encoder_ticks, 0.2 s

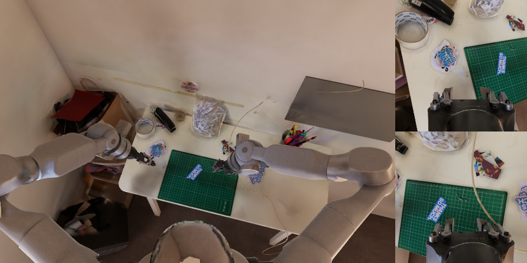R joints 28 44 -94 110 157 -12 42, 419 -120 72, 15 25 -96, -13 -95 -27, 47. L joints -39 -39 107 -97 -118 40 2, 460 160 100, 6 -40 -92, -49 -81 32, 57. Camera -31 -2 1362, 44 -3 -90, -4 -100 1
2366,2551,976,3295,3839,1911,2528,47,1607,1601,3264,948,708,2503,2073,57

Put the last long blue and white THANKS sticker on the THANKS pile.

2291,2622,1063,3251,3917,2003,2633,46,1544,1652,3344,903,837,2440,2218,59
